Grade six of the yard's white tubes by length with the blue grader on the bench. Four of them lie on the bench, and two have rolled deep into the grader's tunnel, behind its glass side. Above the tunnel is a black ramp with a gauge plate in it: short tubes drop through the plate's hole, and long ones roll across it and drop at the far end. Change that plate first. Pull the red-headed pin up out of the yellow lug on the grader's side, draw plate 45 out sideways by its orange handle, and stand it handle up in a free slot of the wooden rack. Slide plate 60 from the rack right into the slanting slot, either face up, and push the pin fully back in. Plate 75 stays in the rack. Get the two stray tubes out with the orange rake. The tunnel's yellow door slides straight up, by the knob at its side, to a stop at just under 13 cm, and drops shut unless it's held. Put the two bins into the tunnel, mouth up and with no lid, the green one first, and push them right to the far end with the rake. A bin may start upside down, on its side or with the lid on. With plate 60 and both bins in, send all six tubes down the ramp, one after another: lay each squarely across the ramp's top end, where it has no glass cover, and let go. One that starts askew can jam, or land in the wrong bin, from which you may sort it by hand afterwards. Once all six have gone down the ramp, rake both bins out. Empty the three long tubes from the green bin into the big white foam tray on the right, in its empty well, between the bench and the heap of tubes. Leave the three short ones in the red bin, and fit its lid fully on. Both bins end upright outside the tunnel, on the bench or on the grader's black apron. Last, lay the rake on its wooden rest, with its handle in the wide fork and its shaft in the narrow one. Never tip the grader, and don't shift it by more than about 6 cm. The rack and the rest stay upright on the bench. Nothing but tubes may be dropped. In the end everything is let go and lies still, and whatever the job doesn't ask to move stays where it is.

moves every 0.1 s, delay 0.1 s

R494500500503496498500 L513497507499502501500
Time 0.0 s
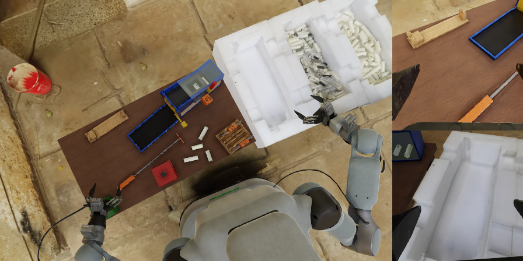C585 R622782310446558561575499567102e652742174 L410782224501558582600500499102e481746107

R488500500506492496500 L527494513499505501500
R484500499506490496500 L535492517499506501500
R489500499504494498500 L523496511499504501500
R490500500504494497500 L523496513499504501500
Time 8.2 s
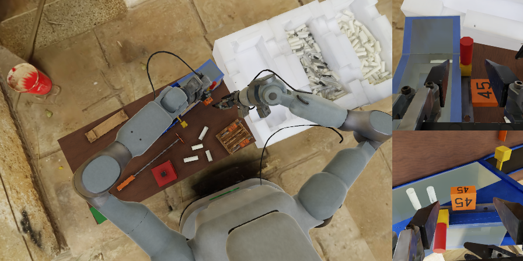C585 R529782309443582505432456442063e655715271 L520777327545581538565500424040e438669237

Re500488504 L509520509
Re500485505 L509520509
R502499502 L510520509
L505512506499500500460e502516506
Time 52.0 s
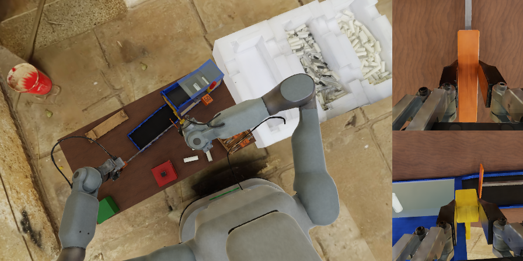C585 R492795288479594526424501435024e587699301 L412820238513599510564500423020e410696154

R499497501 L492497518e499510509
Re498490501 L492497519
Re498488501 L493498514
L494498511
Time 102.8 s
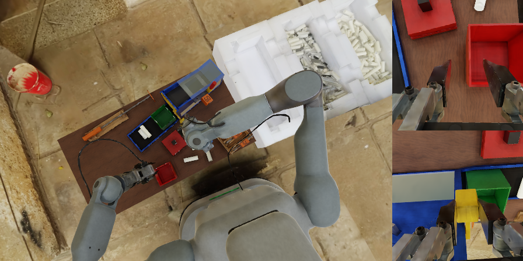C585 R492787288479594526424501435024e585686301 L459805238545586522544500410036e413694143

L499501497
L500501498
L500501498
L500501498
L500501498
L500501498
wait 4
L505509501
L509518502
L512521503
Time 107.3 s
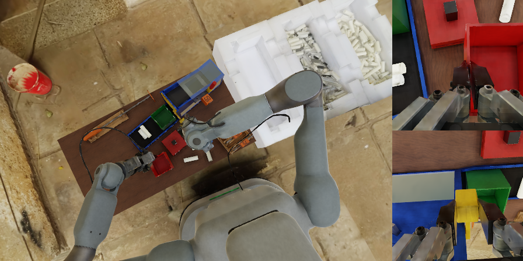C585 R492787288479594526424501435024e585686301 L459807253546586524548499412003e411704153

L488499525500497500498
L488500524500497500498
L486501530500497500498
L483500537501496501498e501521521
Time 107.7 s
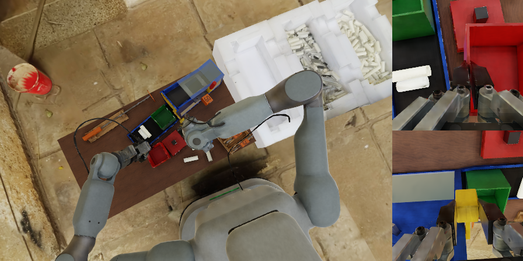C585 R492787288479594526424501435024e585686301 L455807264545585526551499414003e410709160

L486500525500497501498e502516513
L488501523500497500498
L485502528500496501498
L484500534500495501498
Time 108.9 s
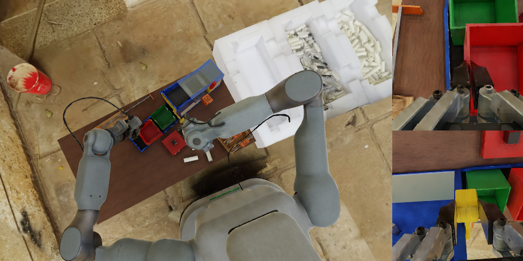C585 R492787288479594526424501435024e585686301 L443808289539586531562500422003e412719178

L497502507
L497502506500498500498
L497502506
L497502507500498501498
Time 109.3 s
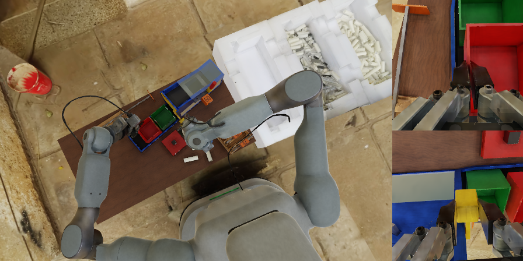C585 R492787288479594526424501435024e585686301 L442808291539586532564500423003e412720179

L498502505
L498501503
L498501502
L499501501
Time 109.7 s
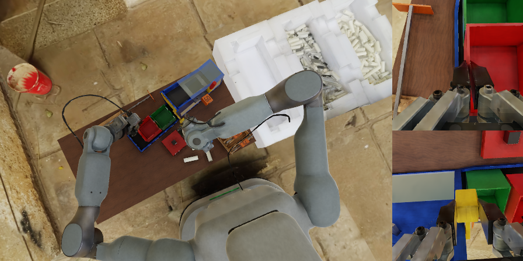C585 R492787288479594526424501435024e585686301 L442808293538587533565500424003e412721181

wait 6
L507501507
L514502513
L519501516
L516501514499500500498
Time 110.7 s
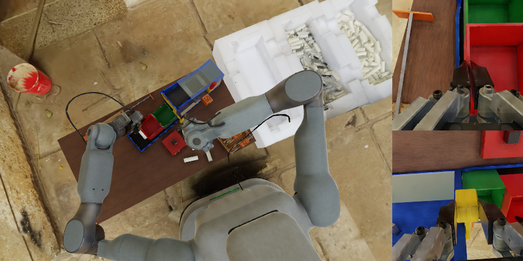C585 R492787288479594526424501435024e585686301 L445809296538587533565501424003e413722183

L510501509
L503505504
L499510500
L499512499
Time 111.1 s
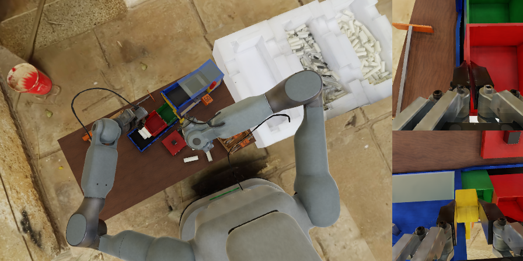C585 R492787288479594526424501435024e585686301 L449810300538587532565500424003e414724187

L500511498
L499508499
L500507499
L500506499
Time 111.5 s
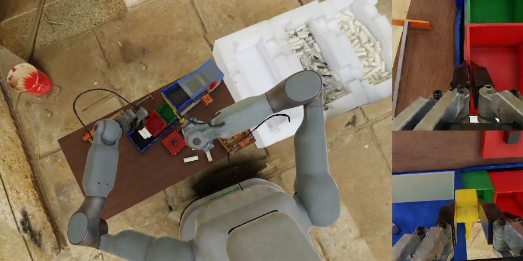C585 R492787288479594526424501435024e585686301 L449813299538587532565500424003e415725188

L500507499
L500507499
L500507499
L499504499500501500534
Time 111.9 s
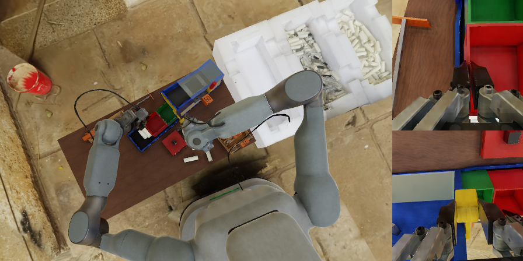C585 R492787288479594526424501435024e585686301 L449816299538587532565500424003e415726188

L499502500500501500534
L499501499500500500527
L500501499500500500509
hold
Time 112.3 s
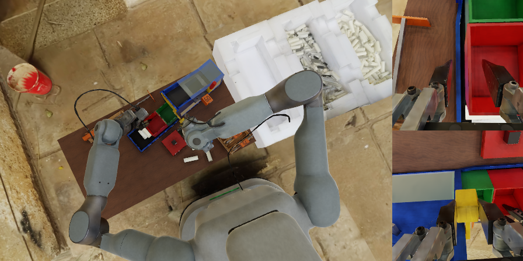C585 R492787288479594526424501435024e585686301 L449816299538587532565500424034e415726188

hold
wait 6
L490481492
L479461484
L467466488499500502500
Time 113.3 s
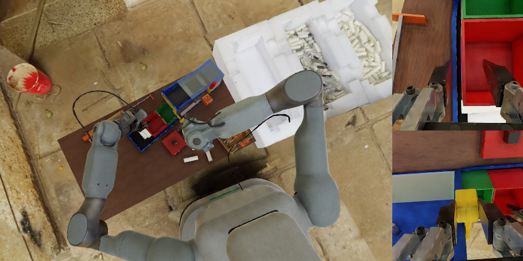C585 R492787288479594526424501435024e585686301 L446812296538587531564499423035e414724186

L466484494498501503500
L464496494497501504500
L472498495498500503500
L473499496498500503500
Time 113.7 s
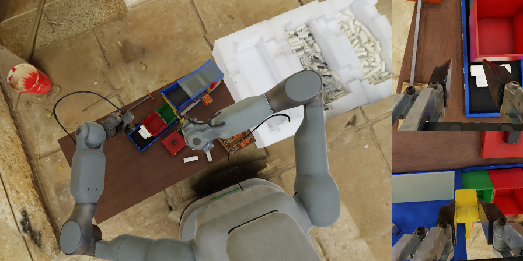C585 R492787288479594526424501435024e585686301 L434806293535589528563500422035e412718183

L468501494497501504500
L461501494496501505500
L474500497498500503500
L475500497498500503500e501501504
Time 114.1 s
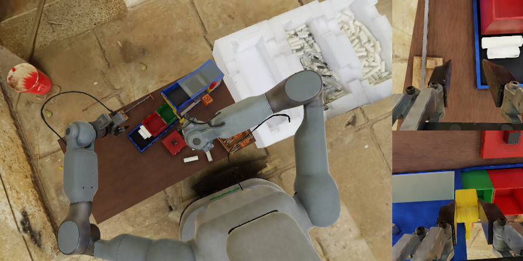C585 R492787288479594526424501435024e585686301 L422806290531592524562500421035e411716185

L468501493497501503500
L462500494497500503500
L473500497499500503500
L475500496499500502500
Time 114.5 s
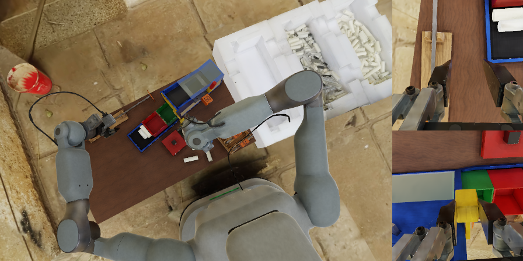C585 R492787288479594526424501435024e585686301 L410807287527594520560500420035e411716187

L469501493498501502500
L461500492498501503500
L473499495
L474500495498500502509
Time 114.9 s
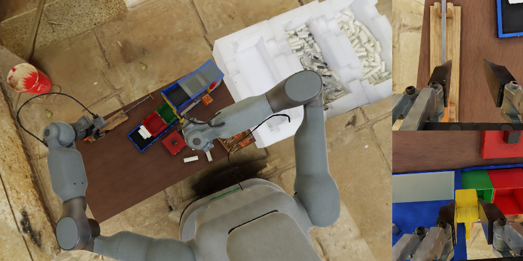C585 R492787288479594526424501435024e585686301 L398807284525595518559500419035e412715189

L469502494497501503509
L464501493497501503506
L473501494498500502500
L478504496499499502500
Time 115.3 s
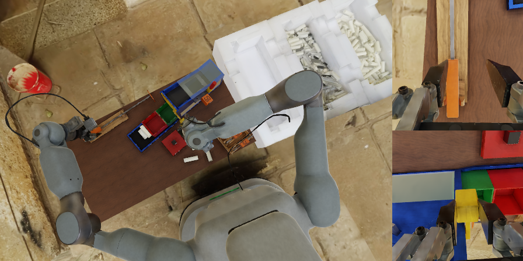C585 R492787288479594526424501435024e585686301 L387808281522596514557499418043e412714193

L482508497499500502500e501495511
L483508497499500502500e502495511
L484506497498500503500
L488504498
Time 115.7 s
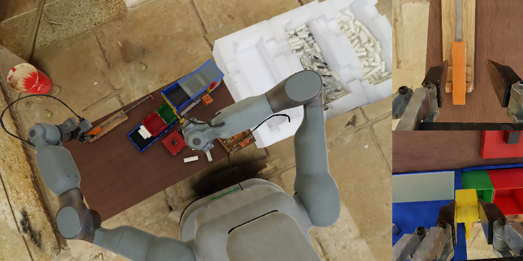C585 R492787288479594526424501435024e585686301 L380811280520597513556499417043e413713197

L492503500
L492503499500500501500
L493503499
L494502500
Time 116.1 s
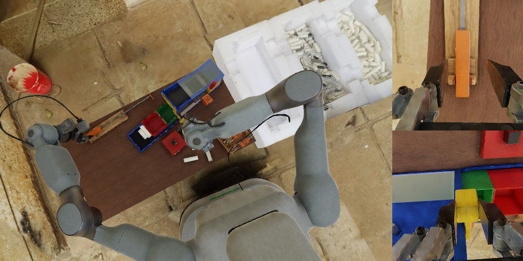C585 R492787288479594526424501435024e585686301 L377812279518598512556500417043e414714199

L494503500500500501500
L494503499
L496502500e500494505
L498501500e500494504
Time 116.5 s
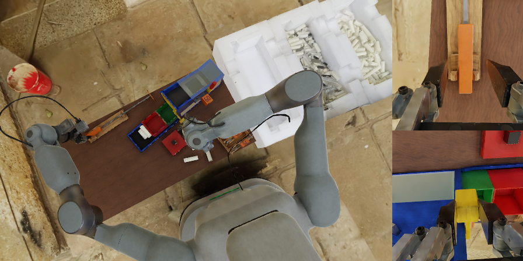C585 R492787288479594526424501435024e585686301 L375813279518598512556500417043e414714200

L497499499
hold
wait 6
L502509502
L503518503
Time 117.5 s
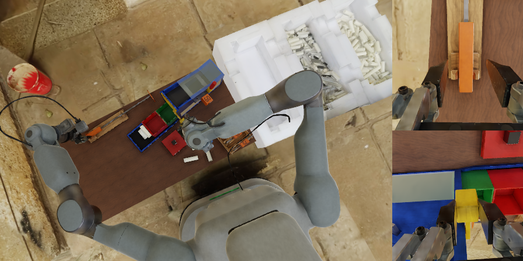C585 R492787288479594526424501435024e585686301 L375813279517598512556500417043e414713201

L506525502
L505525501499500500500
L505524500
L505524501
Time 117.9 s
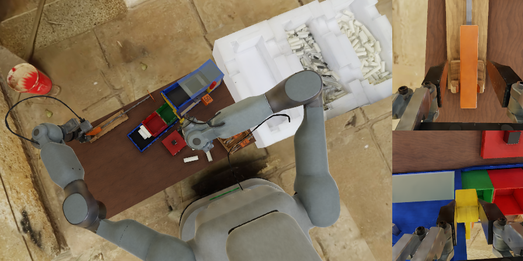C585 R492787288479594526424501435024e585686301 L376822280517598512556500417043e416716205

L502515499500500500460
L501506499500500500460
L500501500500500500468
L500501500500500500481
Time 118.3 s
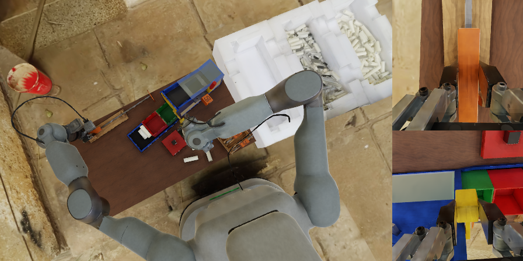C585 R492787288479594526424501435024e585686301 L377827280517598512556500417020e418719207

L500501500500500500481
L501501499500500500481
L501487499
L501474498
L502465485501497495490
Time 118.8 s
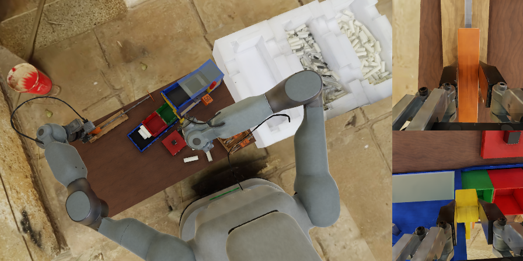C585 R492787288479594526424501435024e585686301 L377824279517598511556500417020e416717204

L506465471501495491490
L502477463501496494490
L503487468502499497490
L506493471
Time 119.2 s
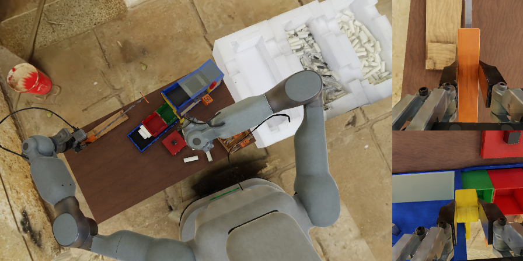C585 R492787288479594526424501435024e585686301 L377813267523596513561496421020e411711189

L502495469502501499490
L499497468503501500490
L497498467
L497498468502502500490
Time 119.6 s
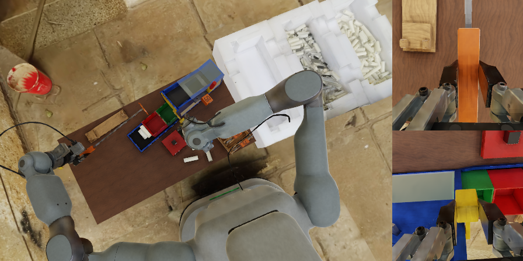C585 R492787288479594526424501435024e585686301 L376811254524596516561498421020e409708174

L496499469503502500490
L494500467
L498504467501500501490
L501508468
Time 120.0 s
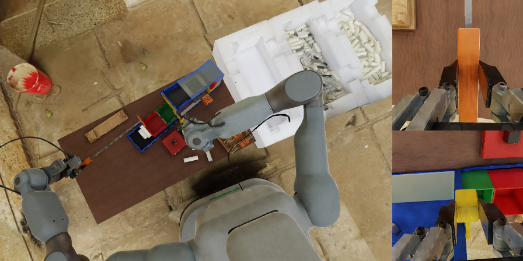C585 R492787288479594526424501435024e585686301 L373811241523596518560501420020e409704163

L503510469
L503507482500500500490
L506509489499498502490
L509511492498498502490
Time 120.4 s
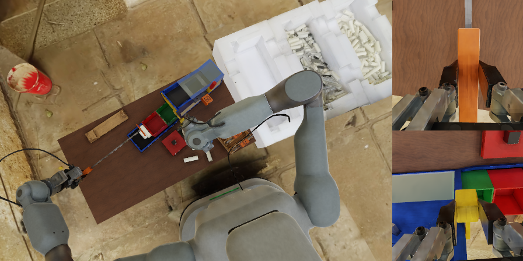C585 R492787288479594526424501435024e585686301 L373814231521596518561502421020e410702156

L511512491497499501490
L508509493498499501490
L507507494499499501490
L506506495499499501490
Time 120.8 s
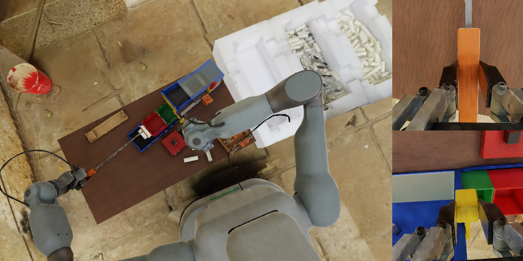C585 R492787288479594526424501435024e585686301 L375818228518597516563501422020e410701154

L505505496
L504504496499499500490
L504504496
L504504497499499501490
